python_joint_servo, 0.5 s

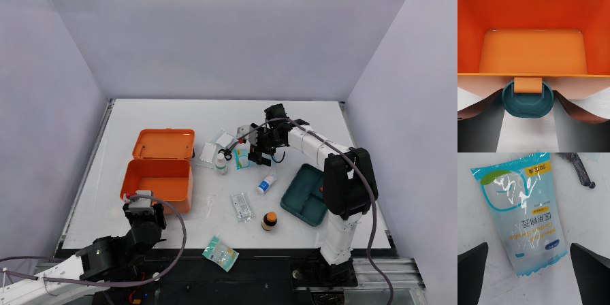R joints 19 113 84 -35 -23 -63, 428 -129 69, 28 49 -82, 96 -12 25, 85. L joints -63 21 15 -32 -57 -33, 185 233 107, 94 0 -33, 0 -100 0, 49. Camera -96 9 839, 56 -2 -83, -2 -100 2
right.servo_j([0.325, 1.971, 1.472, -0.607, -0.396, -1.108])
right.gripper.move(0.085)
left.servo_j([-1.096, 0.372, 0.259, -0.555, -0.997, -0.584])
left.gripper.move(0.049)

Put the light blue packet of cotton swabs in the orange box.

right.servo_j([0.322, 1.985, 1.487, -0.626, -0.419, -1.137])
right.gripper.move(0.086)
left.servo_j([-1.086, 0.374, 0.263, -0.564, -0.971, -0.580])
left.gripper.move(0.005)
